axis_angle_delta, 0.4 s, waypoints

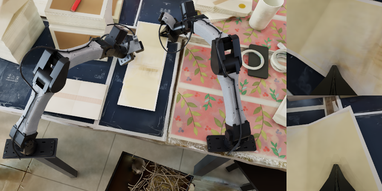R 548 -154 41, 26 70 -67, 94 -34 0, 0. L 437 -11 18, 32 -54 -78, -94 -30 -17, 0. Camera -256 -29 1026, 43 -2 -90, -3 -100 1

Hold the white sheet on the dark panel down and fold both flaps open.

right position: 0.8 -0.9 -1.4; rotation: -0.49 -0.85 -0.20 0.4
left position: -0.2 0.2 -0.6; rotation: 0.62 0.78 0.08 1.8
